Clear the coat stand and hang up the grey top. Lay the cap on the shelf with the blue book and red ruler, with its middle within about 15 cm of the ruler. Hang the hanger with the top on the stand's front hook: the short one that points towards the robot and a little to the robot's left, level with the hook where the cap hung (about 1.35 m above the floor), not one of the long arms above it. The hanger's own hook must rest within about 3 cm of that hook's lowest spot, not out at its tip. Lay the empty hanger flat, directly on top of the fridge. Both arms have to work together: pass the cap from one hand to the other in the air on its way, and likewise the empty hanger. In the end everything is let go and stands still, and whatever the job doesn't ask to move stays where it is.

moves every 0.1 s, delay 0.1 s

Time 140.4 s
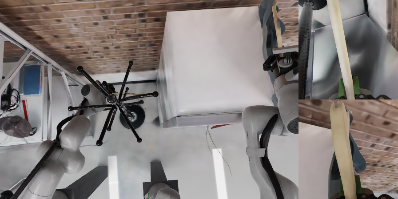C582 R625684327522550584587451506014e583683164 L439874317537592510505487599013e397745219

L506493508500493500490
L506493508500493500490e499500500
L505495507500493500490
L505494507500494500490
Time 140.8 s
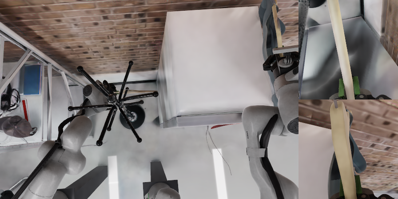C582 R625684327522550584587451506014e583683164 L441872319535593514495487599013e398745218

L506493508500493499490
L507493508500493499490
L507493508501493499490
L506494508501494500490
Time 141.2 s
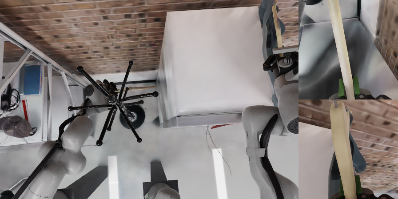C582 R625684327522550584587451506014e583683164 L443870322535592517486487598013e399745218

L506495507500495500490
L506496507500495499490
L504497506500497499490
L501498504
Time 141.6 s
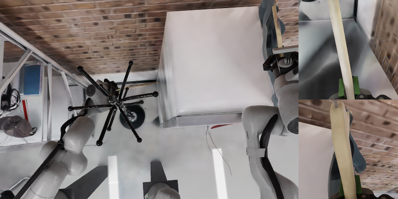C582 R625684327522550584587451506014e583683164 L445868324534592520480487597013e400745217

L501498503
L501498502
L502498502
L502498502
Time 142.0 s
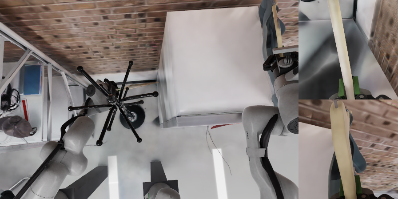C582 R625684327522550584587451506014e583683164 L445868324534592520479487597013e400746217

L501499502
hold
hold
hold
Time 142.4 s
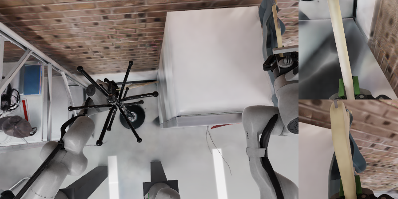C582 R625684327522550584587451506014e583683164 L445868325534592520479487597013e400746217

hold
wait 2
R506487495500501499490 L485500498498495500490
R511473491501503498490 L471499497496491499490
R516462488501504497490 L462498496495490499490
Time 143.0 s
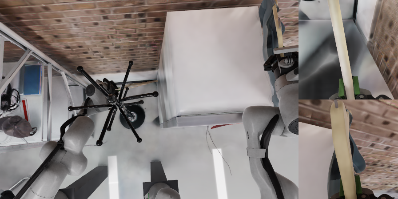C582 R626682326523550584587451505014e582682164 L442868324533592520474489596013e399745217

R510473493500503498490 L477496496497494498490
R511475493500503498490 L480498491497493499490
R512470490501504498490 L475499486496490499490
R514462485501505497490 L466498484495489499490
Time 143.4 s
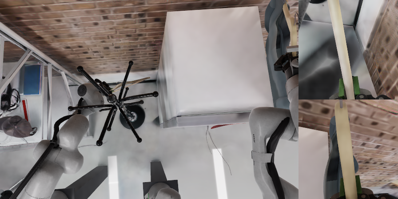C582 R630671322527550582586450502013e580679163 L430868322532593518462495592013e396738220

R510472489501504498490 L477497489496494499490
R509476489501504499490 L481497487497494499490
R510471488501505499490 L478498481496491499490
R511461482501507499490 L470496477496490499490
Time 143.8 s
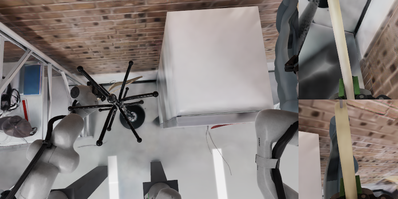C582 R633661318532549581586449497013e577676162 L419867317531594516450501587013e394730221

R507471487500505499490 L480494485497494499490
R505476487500505500490 L483494484497494500490
R506473484501507500490 L481495478496492500490
R506463477500510499490 L473493472495490500490e489473500
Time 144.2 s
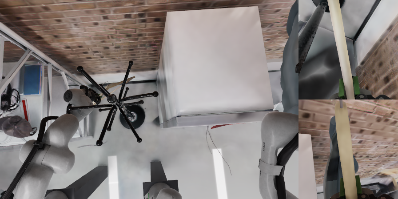C582 R635651312538550578586450490013e573671161 L410866310529594515440506580013e391722222

R503473484500507499490 L482493482497493499490e489480501
R501477485500507499490 L486492481497494500490
R501474481501509499490 L485492475497492500490
R499467474499513499490 L481488468496490501490
